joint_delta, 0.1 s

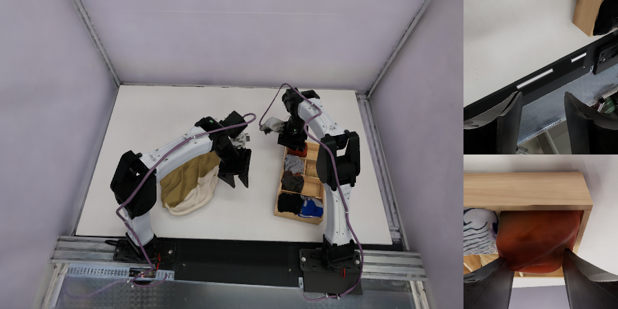R joints 16 129 111 -75 0 -63, 404 -223 71, -3 -2 -100, 98 -20 -3, 45. L joints -42 104 88 -60 23 -36, 213 -2 144, -8 -43 -90, -13 -89 44, 40. Camera -168 7 973, 50 3 -87, 5 -100 0

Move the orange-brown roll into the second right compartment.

R500492622354499495455 L500500500500500500499
